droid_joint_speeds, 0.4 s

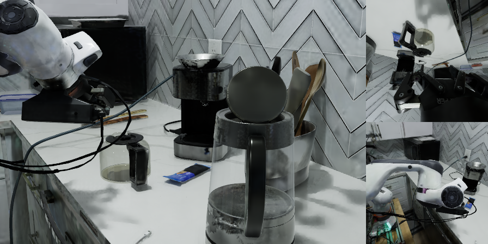R joints 35 -48 -73 -136 9 125 -91, 433 -212 182, 50 60 -63, -77 64 -1, 82. Camera 175 -1151 404, 45 86 -25, 88 -47 0

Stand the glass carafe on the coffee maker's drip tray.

[1.42, -0.12, -0.96, 1.31, -0.52, -0.94, -0.48, 0.24]
